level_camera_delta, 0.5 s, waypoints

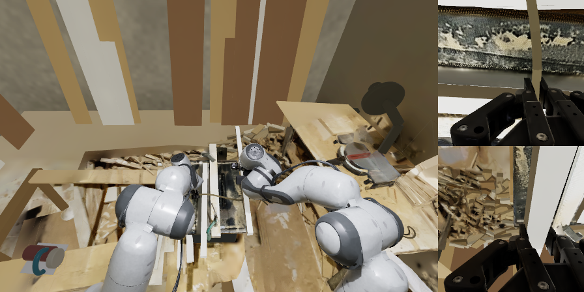R 149 904 731, -1 88 47, -100 0 -3, 24. L -90 1098 690, 22 97 3, -12 0 99, 10. Camera 1136, 2 71 70, 100 -3 0

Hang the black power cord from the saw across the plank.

R500500500500500500476 L481400499499500501490
